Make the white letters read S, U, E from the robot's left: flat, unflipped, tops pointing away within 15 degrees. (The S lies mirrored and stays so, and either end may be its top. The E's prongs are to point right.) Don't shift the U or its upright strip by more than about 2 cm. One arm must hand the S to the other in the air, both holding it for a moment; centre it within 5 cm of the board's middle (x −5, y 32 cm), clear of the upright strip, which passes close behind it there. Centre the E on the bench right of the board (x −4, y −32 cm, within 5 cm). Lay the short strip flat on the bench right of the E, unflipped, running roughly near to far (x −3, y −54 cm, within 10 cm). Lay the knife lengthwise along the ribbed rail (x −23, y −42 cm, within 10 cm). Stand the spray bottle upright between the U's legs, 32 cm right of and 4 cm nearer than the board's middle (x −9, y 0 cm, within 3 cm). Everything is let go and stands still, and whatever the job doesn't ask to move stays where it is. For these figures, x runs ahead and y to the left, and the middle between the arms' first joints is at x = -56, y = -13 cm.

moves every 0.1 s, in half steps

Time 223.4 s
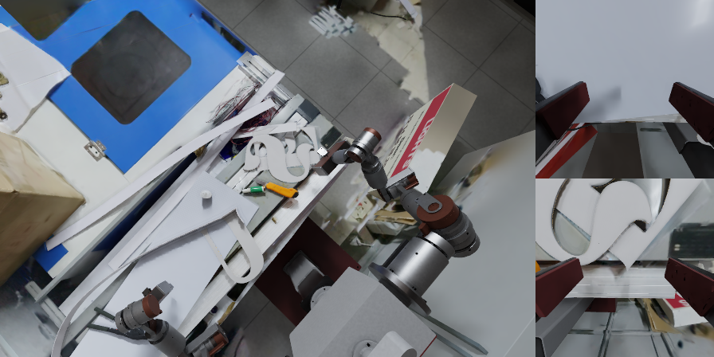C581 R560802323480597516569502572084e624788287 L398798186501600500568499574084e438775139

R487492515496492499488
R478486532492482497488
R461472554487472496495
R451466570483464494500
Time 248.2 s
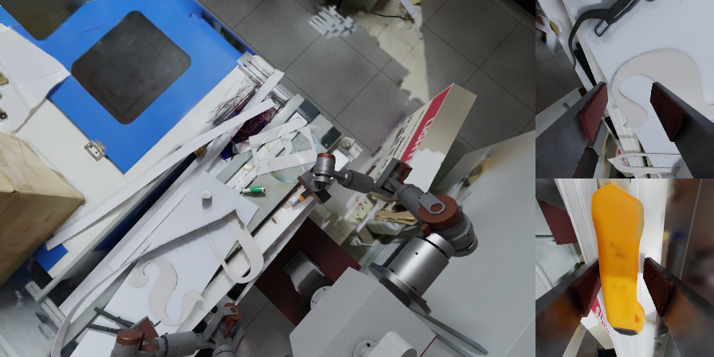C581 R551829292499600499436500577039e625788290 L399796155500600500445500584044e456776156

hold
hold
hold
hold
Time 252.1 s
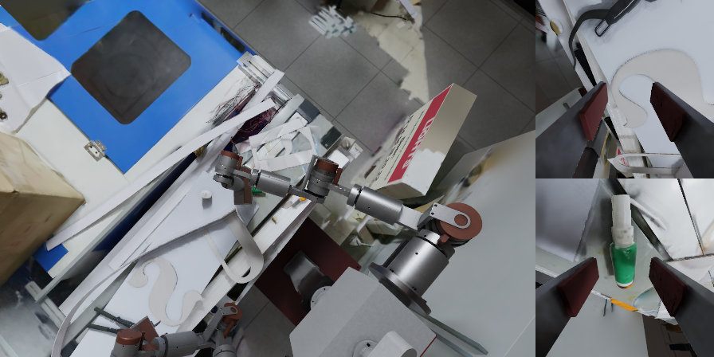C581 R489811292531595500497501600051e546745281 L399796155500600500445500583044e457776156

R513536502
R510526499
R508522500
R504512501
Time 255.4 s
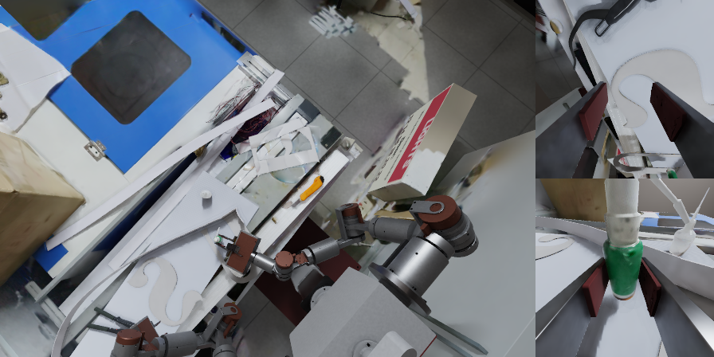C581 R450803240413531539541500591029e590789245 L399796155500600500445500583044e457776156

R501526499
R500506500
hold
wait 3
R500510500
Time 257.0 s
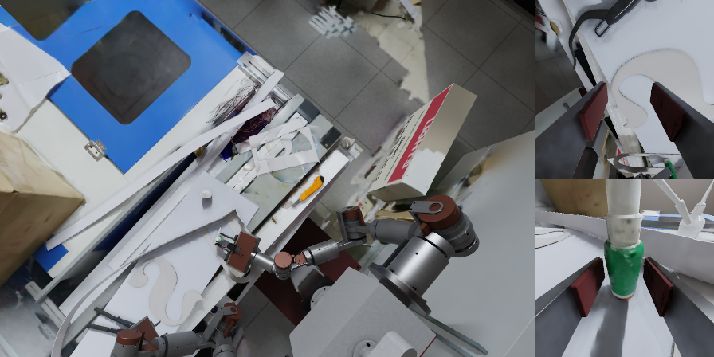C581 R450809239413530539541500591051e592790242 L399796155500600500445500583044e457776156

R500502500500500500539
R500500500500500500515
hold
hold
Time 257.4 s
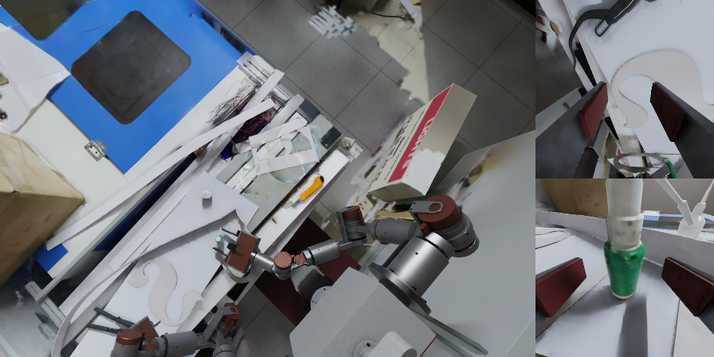C581 R450809239413531539541500591078e592790242 L399796155500600500445500583044e457776156

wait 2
R516492493
R530482485
R557470484499498496500
R578456486499496490500
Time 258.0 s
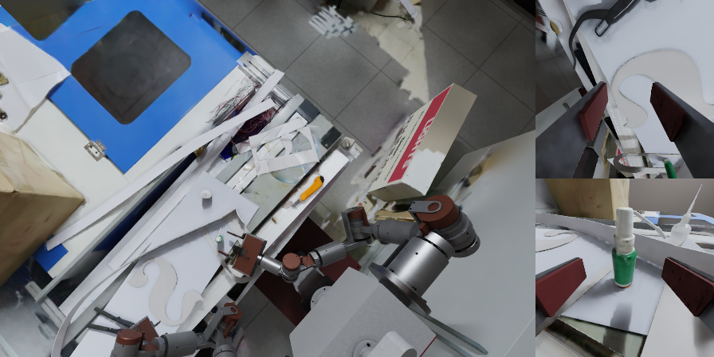C581 R459803236413532538540499592078e598791243 L399796155500600500445500583044e457776156

R586454520496488473500e549514522
R585454551494482459500e519508554
R584458572491482456500
R578462578494480453500
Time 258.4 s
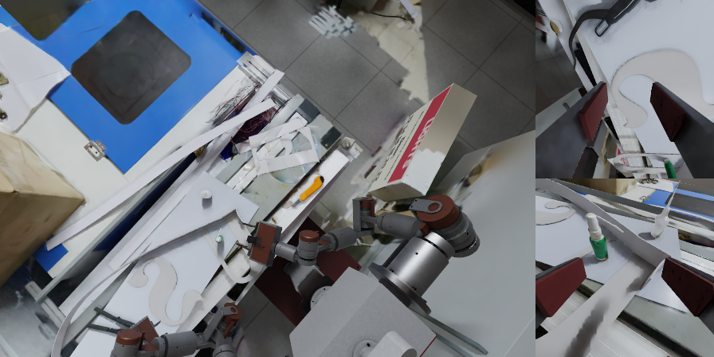C581 R478794247423559525525492596078e601792253 L399796155500600500445500583044e457776156

R571474588495482455500
R568484599494484459500
R559494604495484463500
R555504608496486465500
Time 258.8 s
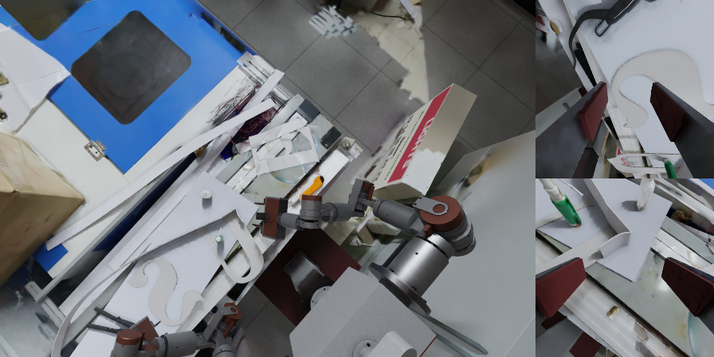C581 R492792267443581513509490599078e592787272 L399796155500600500445500583044e457776156

R553506610498486466500
R552506608498486466500
R553508607496486465500
R553506607495486466500
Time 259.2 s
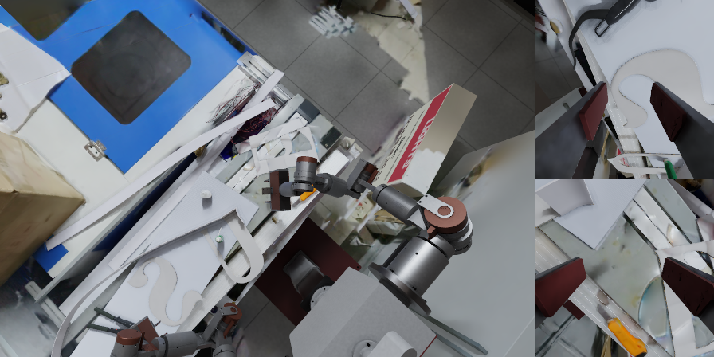C581 R503794290465594505494492599078e588779290 L399796155500600500445500583044e457776156

R552506608496488467500
R552506608498486466500
R553514607498486466500
R552518606498488469500
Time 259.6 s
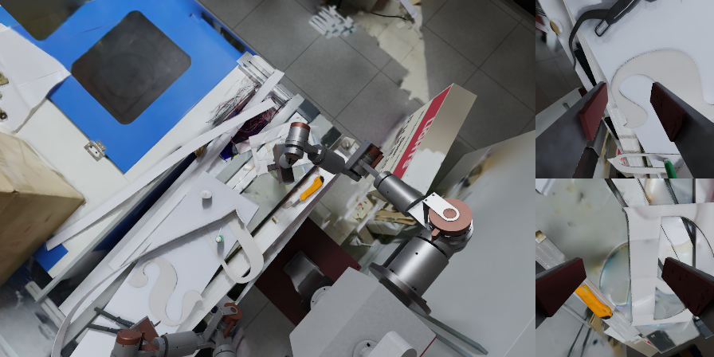C581 R515797313490599501481498598078e588770305 L399796155500600500445500583044e457776156

R538548577499492476500
R522576546499496484500
R511572520499498493500
R504554504
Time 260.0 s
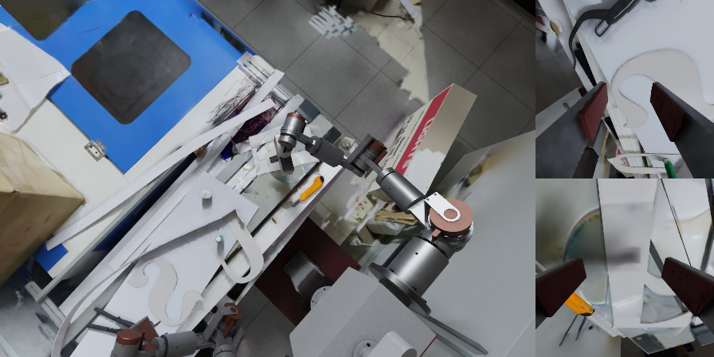C581 R519810322499600500478500598078e591769309 L399796155500600500445500583044e457776156

R500528500
R500506500
hold
hold
R500512506
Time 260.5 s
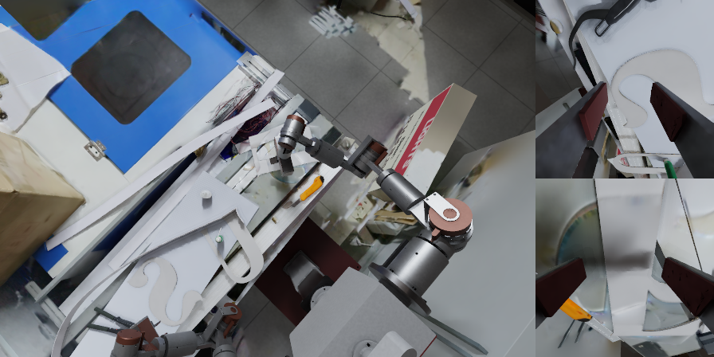C581 R519813322499600499478500598078e592770308 L399796155500600500445500583044e457776156

R498524513500496500500
R500522508
R500516503
R500514500
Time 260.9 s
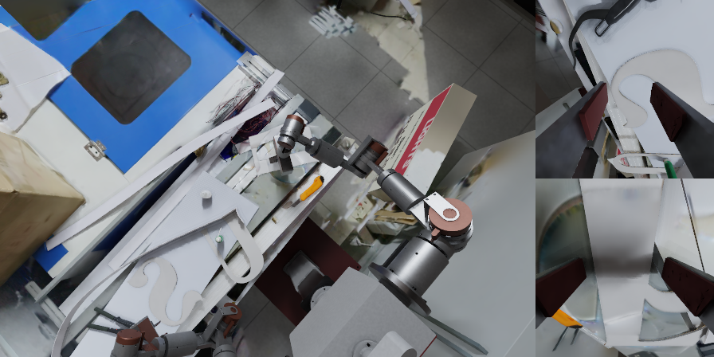C581 R518817324499600500476500597078e593770308 L399796155500600500445500583044e457776156

R500514500
R500508500
hold
hold
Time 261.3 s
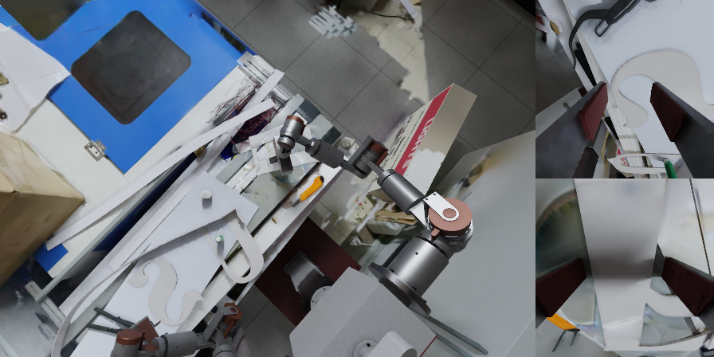C581 R519818324499600500476500597078e593771308 L399796155500600500445500583044e457776156

hold
R500500500500500500460
R500500500500500500460
R500500500500500500460
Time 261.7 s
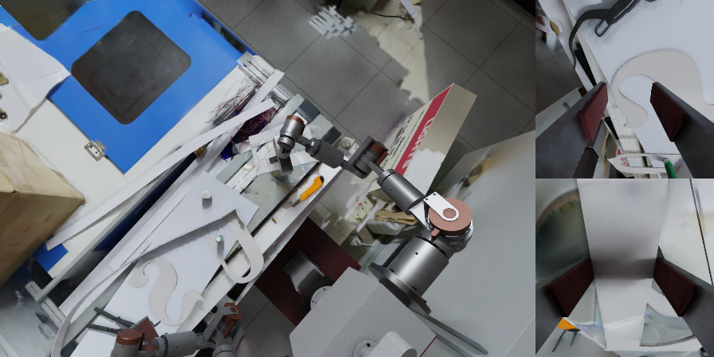C581 R519818324499600500476500597060e593771308 L399796155500600500445500583044e457776156

R500500500500500500460
R500500500500500500460
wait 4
R503496486
R508492473
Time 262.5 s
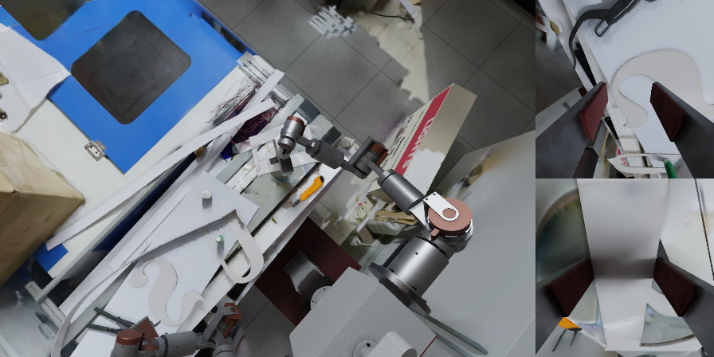C581 R519818322499600500476500597060e593772307 L399796155500600500445500583044e457776156

R504488452500506500490
R498482435500512500490
R471480436500528500490
R447480443500542500490
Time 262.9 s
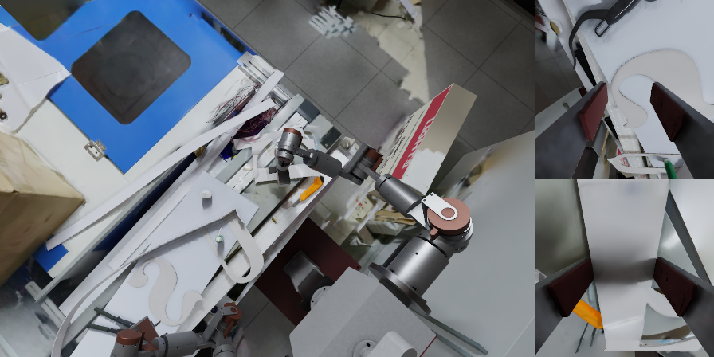C581 R516814310500600500493500600060e589774300 L399796155500600500445500583044e457776156

R436488454500546500490
R433496462500546500490
R433500468500544500490
R433500471499544501490
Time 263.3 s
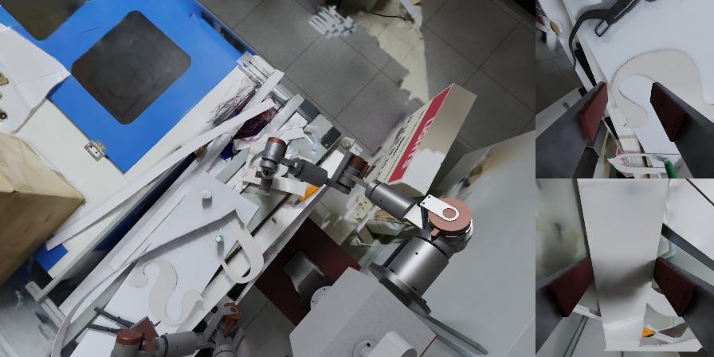C581 R502814302500600500529500596060e575771291 L399796155500600500445500583044e457776156

R434498472499546501490
R437498475500546500490
R442500478500544500490
R445500481501540501490
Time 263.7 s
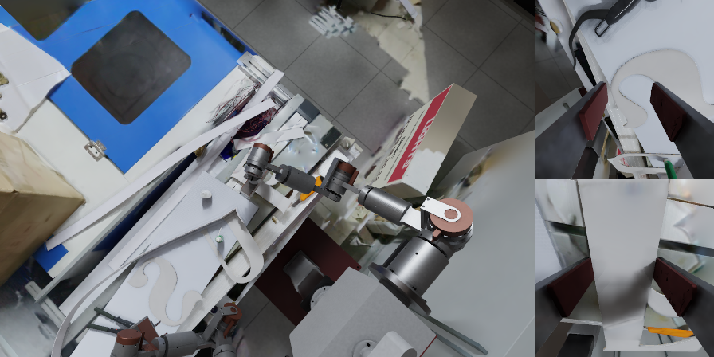C581 R491814298500600499557501582060e565767284 L399796155500600500445500583044e457776156

R462508487500528500490
R478516491500516500490
R490518496500508500490
R497518497
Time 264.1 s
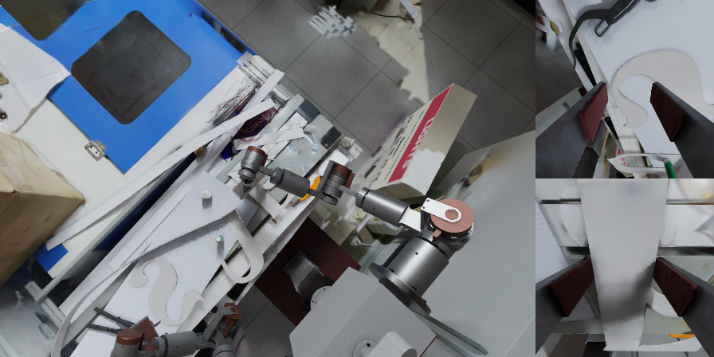C581 R485817296500600500569500572060e561765281 L399796155500600500445500583044e457776156

R499510499
hold
hold
hold
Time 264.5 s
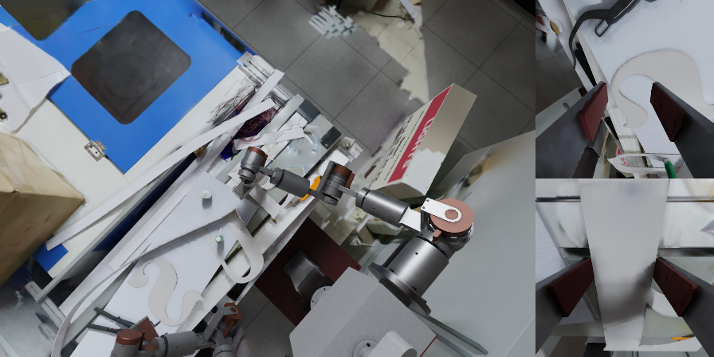C581 R485818296500600500569501572060e561765280 L399796155500600500445500583044e457776156

R501500501500500500514
R500500500500500500513
R500500500500500500508
hold
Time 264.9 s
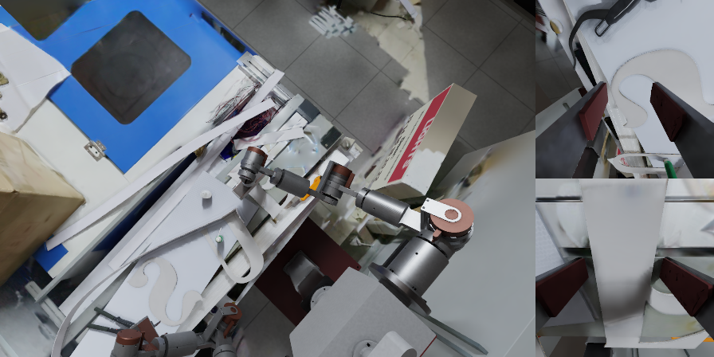C581 R485818296500600500569501572074e561765281 L399796155500600500445500583044e457776156

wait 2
R500474503500496500500
R501448504500492500500
R521434530500478500500
R541432557500466497500
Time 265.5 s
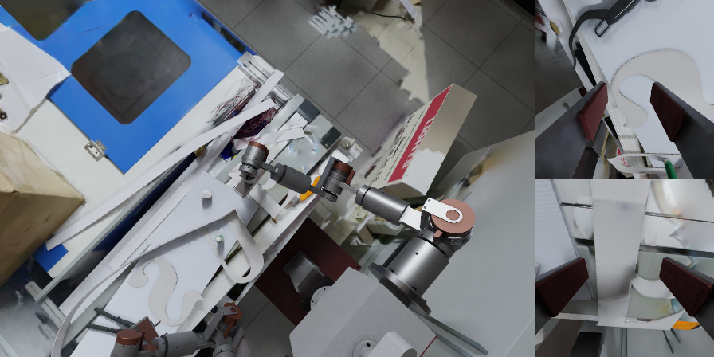C581 R488807299500600499559500581073e562763286 L399796155500600500445500583044e457776156

R557458582500462497500
R566486597500462500500
R572496600499464499500
R572496600500462497500
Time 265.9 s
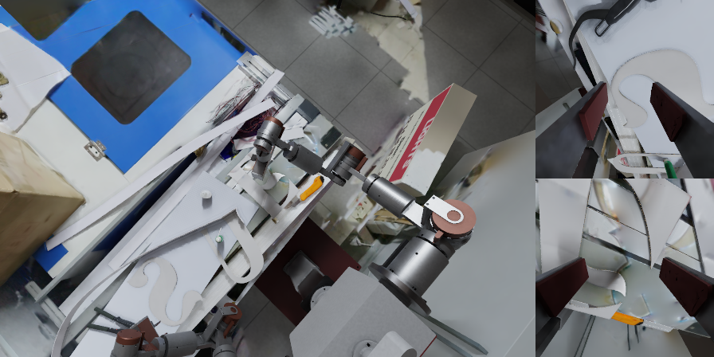C581 R502803319501600499532501595073e571762301 L399796155500600500445500583044e457776156

R572494600501462499500
R572494600500462497500
R572496600500462497500
R572494600499462499500e552490548
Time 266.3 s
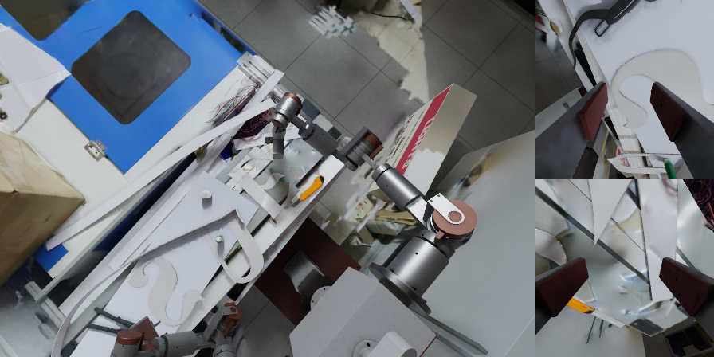C581 R515802338503600500505500600073e582760313 L399796155500600500445500583044e457776156

R566504592499466499500e547492538
R559514582501470499500
R537530550501482499500
R517542520
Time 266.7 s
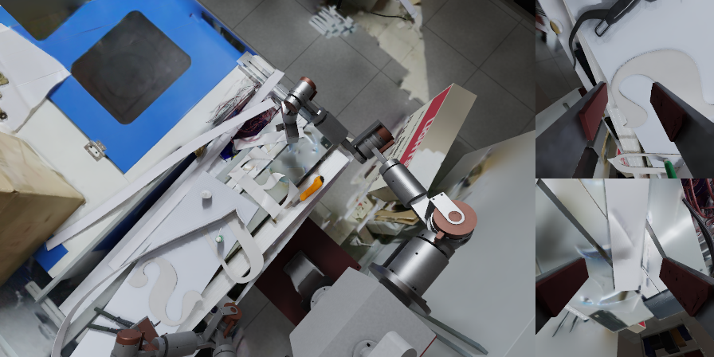C581 R527806355503600501483499599073e591759320 L399796155500600500445500583044e457776156

R504528504
R500506500
hold
hold
R500522506499498501500
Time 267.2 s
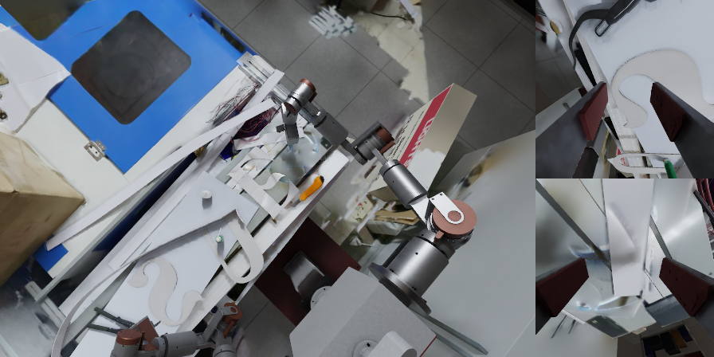C581 R527809355503600501483500598073e592760319 L399796155500600500445500583044e457776156

R497542511
R497540506500498500500
R499532501
R500524500
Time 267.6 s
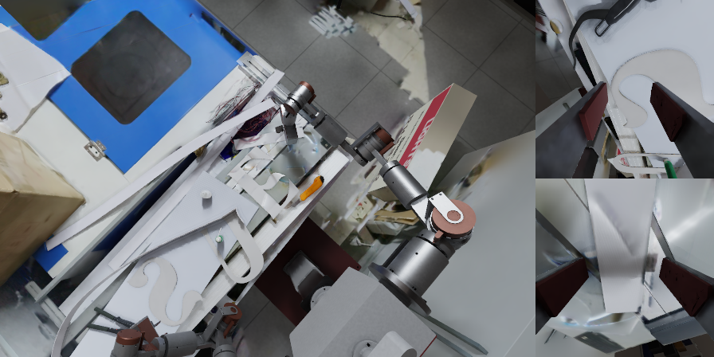C581 R526816357503600501482500598073e593761318 L399796155500600500445500583044e457776156

R500522500
R500512500
hold
hold
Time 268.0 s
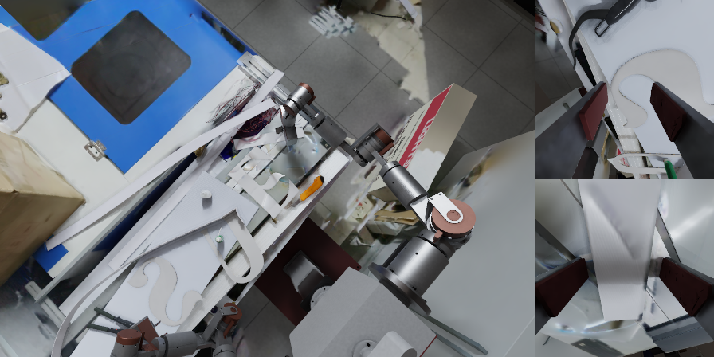C581 R526818357503600500482500598073e593762318 L399796155500600500445500583044e457776156

hold
R500500500500500500460
R500500500500500500460
R500500500500500500460
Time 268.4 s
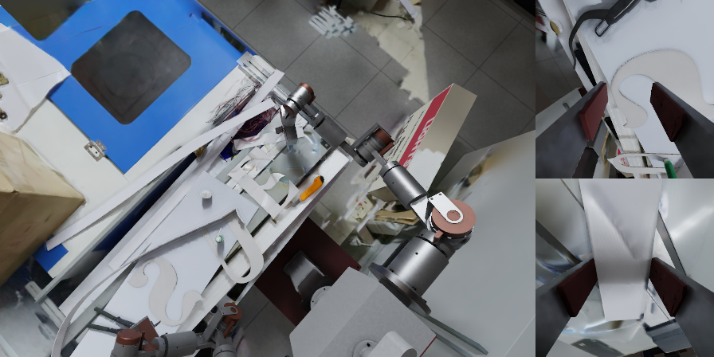C581 R526818357503600500482500598051e593762318 L399796155500600500445500583044e457776156

R500500500500500500460
R500500500500500500460
R500500500500500500460
R515498505500504503490
